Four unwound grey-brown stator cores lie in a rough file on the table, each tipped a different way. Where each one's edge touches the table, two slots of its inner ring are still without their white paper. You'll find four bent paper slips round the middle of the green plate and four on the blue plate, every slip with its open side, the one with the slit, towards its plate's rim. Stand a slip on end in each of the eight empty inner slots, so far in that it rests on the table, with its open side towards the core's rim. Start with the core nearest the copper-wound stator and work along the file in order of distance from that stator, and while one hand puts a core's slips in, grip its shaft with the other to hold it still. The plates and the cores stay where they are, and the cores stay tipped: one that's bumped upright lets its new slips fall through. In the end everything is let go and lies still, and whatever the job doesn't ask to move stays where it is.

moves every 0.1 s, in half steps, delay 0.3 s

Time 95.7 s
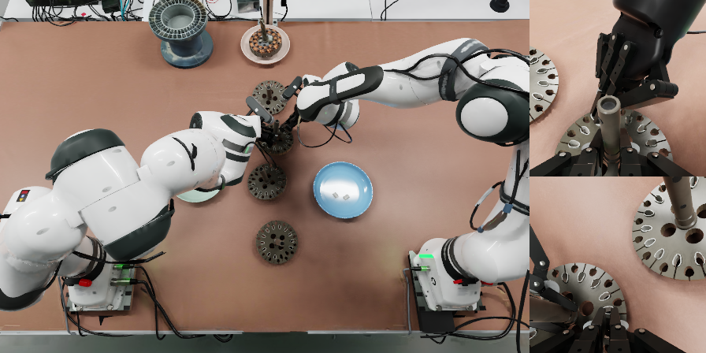C569 R518754392449586499547529584008e611619335 L513748383563571531558484420018e441622289

L500504502
L500504502
L500504502
L500504502
L500504502
L500504502
R500500500500500500514 L500504502
R500500500500500500512 L500504502
R500500500500500500512 L500504502
R502500498 L500504502
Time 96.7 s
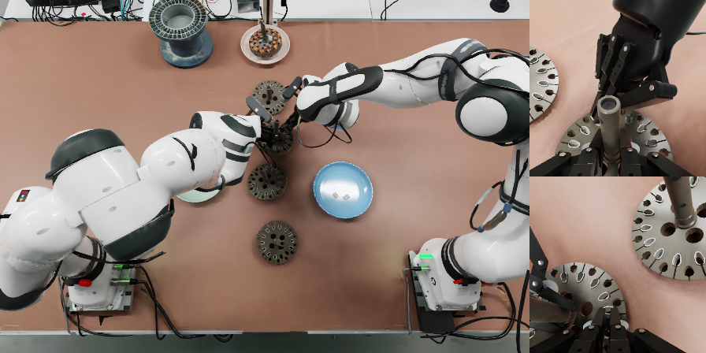C569 R518754392449586499547529584008e611620335 L513748383563571531558484420018e441622289

L500504502
L500504502
L500504502
L500504502
L500504502
L500504502
L500504502
L500504502
L500504502
L500504502
L500504502
L500504502
L500504502
L500504502
L500504502
R504488504 L500504502
R508476506 L500504502
R510462512 L500504502
R512448514 L500504502
R518432514 L500504502500500500514
R522422510 L500504502500500500513
